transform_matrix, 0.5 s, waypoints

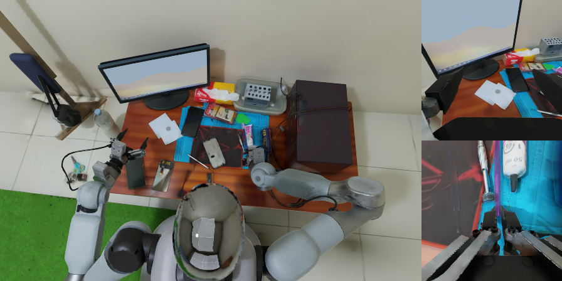R 457 -157 13, 52 12 -84, 21 -98 0, 7. L 415 325 277, 92 -27 -27, -28 -96 0, 92. Camera 19 5 1308, 36 2 -93, 10 -99 2
right matrix: 0.825 0.213 0.523 0.457 0.178 -0.977 0.116 -0.157 0.536 -0.003 -0.844 0.013; gripper: 0.007
left matrix: 0.264 -0.278 0.924 0.415 -0.073 -0.961 -0.268 0.325 0.962 0.003 -0.274 0.277; gripper: 0.092

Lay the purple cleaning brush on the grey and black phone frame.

right matrix: 0.831 0.203 0.518 0.452 0.169 -0.979 0.113 -0.153 0.530 -0.006 -0.848 0.038; gripper: 0.000
